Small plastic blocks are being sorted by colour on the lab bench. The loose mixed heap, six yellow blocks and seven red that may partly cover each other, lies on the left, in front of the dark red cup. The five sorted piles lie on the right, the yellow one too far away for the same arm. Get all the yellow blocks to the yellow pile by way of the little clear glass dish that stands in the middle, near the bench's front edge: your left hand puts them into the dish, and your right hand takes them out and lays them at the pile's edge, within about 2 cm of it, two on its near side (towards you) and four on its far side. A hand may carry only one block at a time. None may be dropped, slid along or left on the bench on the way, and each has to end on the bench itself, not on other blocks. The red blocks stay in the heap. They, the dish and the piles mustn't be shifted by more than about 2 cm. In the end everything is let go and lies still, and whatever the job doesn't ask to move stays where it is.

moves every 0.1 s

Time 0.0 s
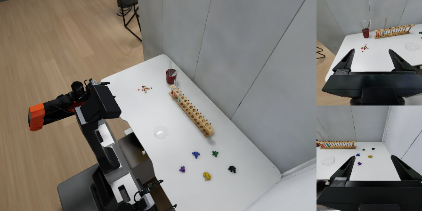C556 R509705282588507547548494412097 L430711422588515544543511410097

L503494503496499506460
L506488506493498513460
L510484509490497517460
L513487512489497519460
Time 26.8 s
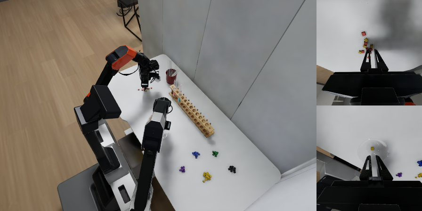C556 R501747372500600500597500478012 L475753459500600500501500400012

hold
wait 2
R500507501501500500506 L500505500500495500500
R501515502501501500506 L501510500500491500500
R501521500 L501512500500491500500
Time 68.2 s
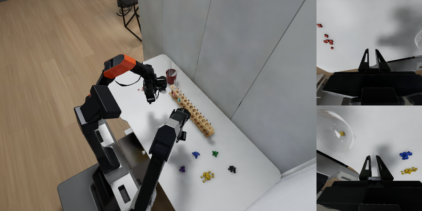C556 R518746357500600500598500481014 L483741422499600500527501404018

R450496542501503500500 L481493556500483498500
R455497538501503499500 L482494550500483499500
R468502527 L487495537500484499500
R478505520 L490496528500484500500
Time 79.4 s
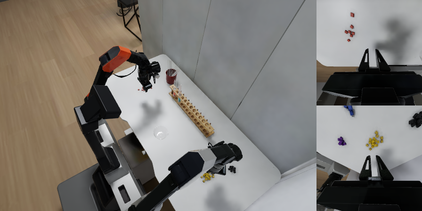C556 R561737310500600500598500478014 L476738441500600501553501415018

done
